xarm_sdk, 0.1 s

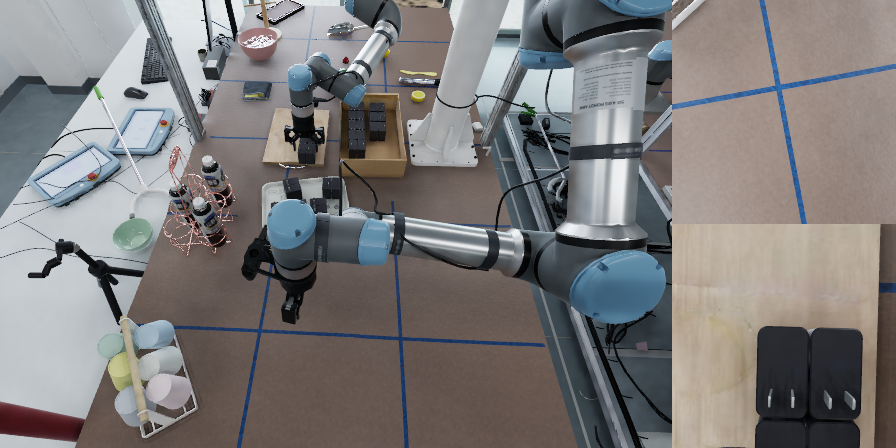R 527 122 67, 0 0 -100, -100 3 0, 81. L 468 798 255, 4 -3 -100, -20 -98 2, 88. Camera 373 1117 1008, 2 -57 -82, -100 -4 0
right.set_servo_cartesian([527.0, 121.7, 67.2, -179.8, 0.2, -91.6])
right.set_gripper_position(783)
left.set_servo_cartesian([467.7, 797.8, 254.8, 178.6, -2.6, -11.7])
left.set_gripper_position(849)

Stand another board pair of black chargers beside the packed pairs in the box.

right.set_servo_cartesian([525.6, 121.0, 64.3, -179.9, 0.0, -91.5])
right.set_gripper_position(788)
left.set_gripper_position(850)
